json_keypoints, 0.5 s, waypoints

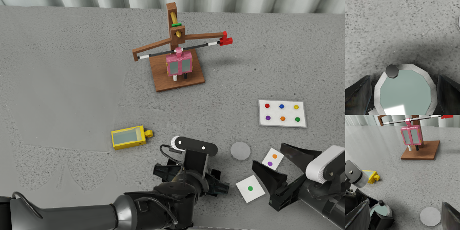R 207 -153 157, 67 65 -35, 59 -76 -27, 70. L 226 -12 21, 54 -13 -83, -22 -97 1, 68. Camera -1 -5 715, 46 7 -88, 6 -100 -4
{"right": {"points": [126.0, -231.5, 199.3, 179.9, -119.0, 169.6, 233.4, -187.5, 144.8]}, "left": {"points": [161.5, 3.8, 121.2, 216.0, -54.3, 21.3, 235.6, 31.1, 20.8]}}

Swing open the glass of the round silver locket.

{"right": {"points": [150.6, -188.2, 202.2, 201.0, -90.9, 148.5, 233.0, -121.8, 141.5]}, "left": {"points": [151.1, 47.7, 138.3, 206.0, -20.6, 52.7, 233.4, 20.5, 51.7]}}
